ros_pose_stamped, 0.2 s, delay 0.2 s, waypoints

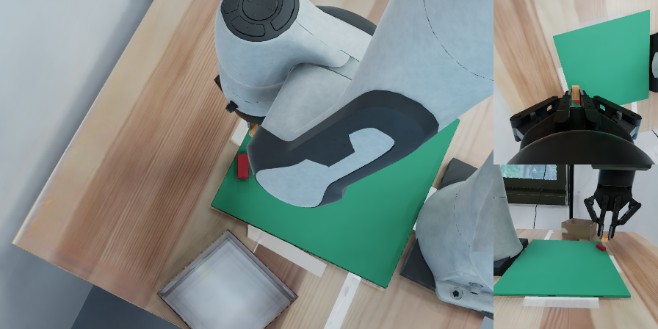R 301 3 83, -3 1 -100, -97 25 3, 14. Camera 181 292 1077, 11 -23 -97, -90 -44 0
pose: {position: {x: 0.3014, y: 0.0027, z: 0.0830}, orientation: {x: 0.614, y: -0.789, z: -0.010, w: 0.009}}
gripper: {position: 0.0144}

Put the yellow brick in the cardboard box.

pose: {position: {x: 0.2963, y: 0.0694, z: 0.1050}, orientation: {x: 0.704, y: -0.710, z: -0.005, w: 0.007}}
gripper: {position: 0.0000}
